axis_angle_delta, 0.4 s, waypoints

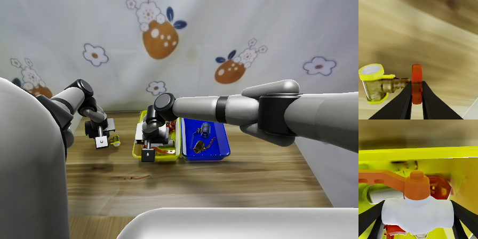R 481 159 78, 21 0 -98, 1 100 0, 73. L 510 379 50, -7 18 -98, -36 91 19, 11. Base. Camera 65 59 638, 69 0 -72, 0 -100 0

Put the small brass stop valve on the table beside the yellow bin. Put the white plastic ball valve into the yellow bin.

right position: 0.0 0.4 -0.1; rotation: -0.03 -0.60 0.80 1.2; gripper: 3.1
left position: 0.1 0.3 0.2; rotation: 0.34 -0.05 0.94 0.3; gripper: 3.0
